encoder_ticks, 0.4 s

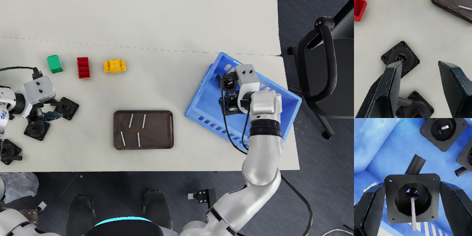R joints -105 -68 105 48 81 61 42, 340 -301 119, 28 12 -95, 14 -99 -9, 53. L joints -69 60 -48 32 -27 27 -75, 331 165 91, 8 -61 -79, -92 -34 17, 39. Camera 141 3 860, 20 -19 -96, -6 -98 18
855,1271,3239,2595,2965,2746,2529,53,1260,2735,1507,2410,1740,2360,1189,39

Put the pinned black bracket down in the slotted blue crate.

967,1309,3207,2630,3038,2763,2377,12,1226,2704,1431,2396,1864,2336,1248,40
